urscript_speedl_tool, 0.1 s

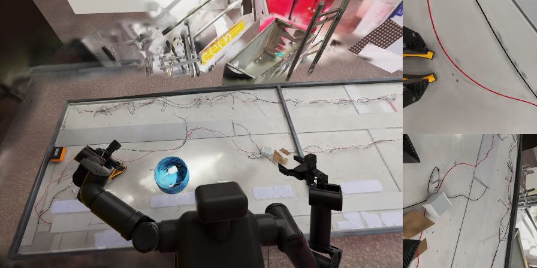R 484 1068 411, -34 62 71, 91 2 42, 103. L -511 1235 424, 21 97 9, 76 -11 -64, 35. Camera 1229, 1 88 48, 100 -1 0

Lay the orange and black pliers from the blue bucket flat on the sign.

speedl(in_tool([0.000, 0.000, 0.000, 0.00, 0.00, 0.00]), a=5) # right
rq_move(0) # right
speedl(in_tool([0.000, 0.000, 0.000, 0.00, 0.00, 0.00]), a=5) # left
rq_move(255) # left
